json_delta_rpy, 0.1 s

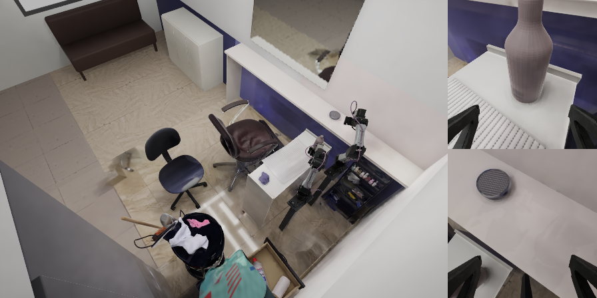R 158 -459 592, 37 -53 -76, -82 -57 -1, 88. L 217 -202 364, 49 -80 -35, -85 -53 0, 89. Camera -263 1209 2139, 45 -35 -82, -61 -79 0

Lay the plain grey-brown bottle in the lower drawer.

{"right": {"grip": 1.00}, "left": {"rotation": {"roll": 0.2, "pitch": 0.1, "yaw": 0.1}}}
